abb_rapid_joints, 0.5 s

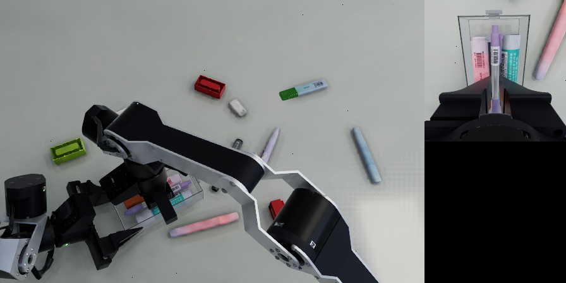R joints 51 141 118 -67 1 -64, 303 70 33, 0 -1 -100, -91 -42 1, 10. L joints -7 107 22 36 46 39, 278 124 24, 35 -77 -52, 91 41 1, 72. Camera 31 -16 719, 49 -3 -87, -7 -100 0
T_ROB_R: MoveAbsJ [50.7,141.0,118.2,-67.2,0.5,-64.4], vmax, fine, tool0;
T_ROB_R: g_MoveTo 10.0;
T_ROB_L: MoveAbsJ [-7.4,106.5,21.7,36.1,45.9,39.4], vmax, fine, tool0;
T_ROB_L: g_MoveTo 71.7;

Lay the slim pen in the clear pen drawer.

T_ROB_R: MoveAbsJ [50.7,140.9,118.2,-67.0,0.3,-65.0], vmax, fine, tool0;
T_ROB_R: g_MoveTo 25.0;
T_ROB_L: MoveAbsJ [-7.4,106.5,21.7,36.1,46.0,39.4], vmax, fine, tool0;
T_ROB_L: g_MoveTo 62.7;
